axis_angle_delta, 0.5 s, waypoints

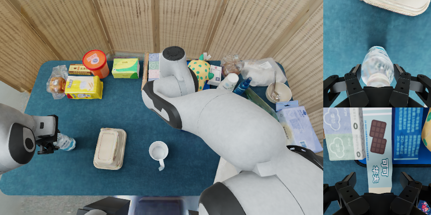R 591 27 81, -1 1 -100, 12 -99 -1, 80. L 315 464 125, 0 1 -100, -95 -31 0, 58. Camera 242 10 845, 36 5 -93, 15 -99 0

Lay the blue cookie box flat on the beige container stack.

right position: 0.0 -0.3 -4.9; rotation: -0.08 -0.13 0.99 2.1; gripper: 4.0
left position: 0.0 -0.1 0.0; rotation: -0.94 -0.33 -0.02 0.5; gripper: 8.5
